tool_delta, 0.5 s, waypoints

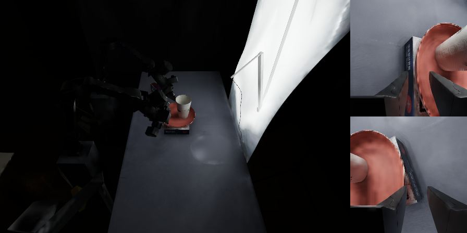R -53 751 718, 51 85 16, -34 36 -87, 24. L -9 762 939, 58 72 -38, -1 -47 -88, 24. Camera 849, 0 69 72, 100 1 0

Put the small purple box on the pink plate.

R510529467500500500501 L502501487499500501511
